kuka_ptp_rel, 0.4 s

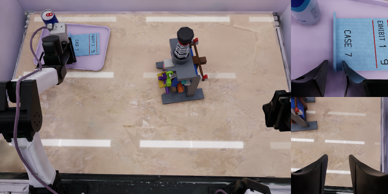R joints -19 49 70 -58 -19 -15, 228 -335 285, 82 5 -58, 7 -100 0, 39. L joints 2 123 73 18 -2 -2, 551 338 26, 84 9 -54, 11 -99 1, 24. Camera 1 -10 907, 37 3 -93, 2 -100 -2

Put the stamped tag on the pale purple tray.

R: GRIP(40.0)
L: PTP_REL {A1 -0.18, A2 -6.14, A3 -6.27, A4 -1.28, A5 -1.16, A6 -0.29}
L: GRIP(24.4)
